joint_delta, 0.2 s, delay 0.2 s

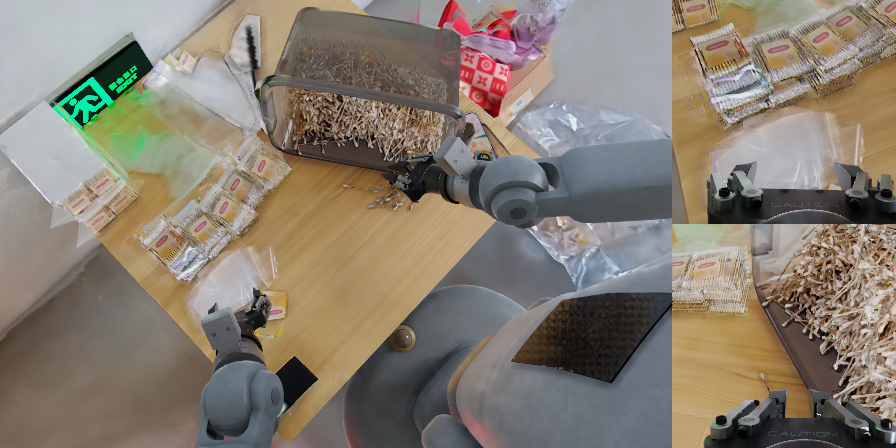R joints -69 46 -8 112 55 -24 37, 390 -182 95, 65 8 -76, 13 -99 0, 21. L joints 35 -33 40 -103 -69 21 -26, 426 188 73, 53 -23 -81, -40 -92 1, 73. Camera 220 135 994, 18 -19 -97, -71 -70 0

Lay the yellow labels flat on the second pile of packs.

R571418438473490445350501 L491538553514616477640499
